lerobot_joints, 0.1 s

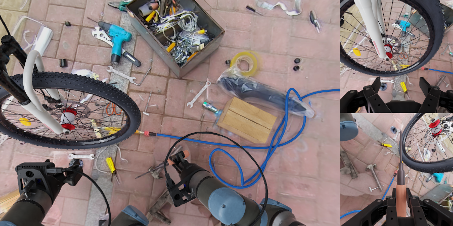R joints -31 -70 -115 -56 87 -55, 363 18 354, 29 41 -86, 85 31 43, 25. L joints -45 -53 -109 -86 72 41, 374 367 434, 49 1 -87, 0 -100 -2, 87. Camera 424 33 1199, 13 0 -99, -2 -100 0
{"right_j1.pos": -31.0, "right_j2.pos": -70.5, "right_j3.pos": -114.7, "right_j4.pos": -56.4, "right_j5.pos": 87.3, "right_j6.pos": -55.5, "right_grip.pos": 28, "left_j1.pos": -45.2, "left_j2.pos": -53.4, "left_j3.pos": -109.0, "left_j4.pos": -85.7, "left_j5.pos": 71.8, "left_j6.pos": 41.2, "left_grip.pos": 100}

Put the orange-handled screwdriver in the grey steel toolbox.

{"right_j1.pos": -33.8, "right_j2.pos": -74.9, "right_j3.pos": -108.8, "right_j4.pos": -56.9, "right_j5.pos": 88.0, "right_j6.pos": -57.6, "right_grip.pos": 0, "left_j1.pos": -45.2, "left_j2.pos": -53.4, "left_j3.pos": -109.0, "left_j4.pos": -85.7, "left_j5.pos": 71.8, "left_j6.pos": 41.2, "left_grip.pos": 100}
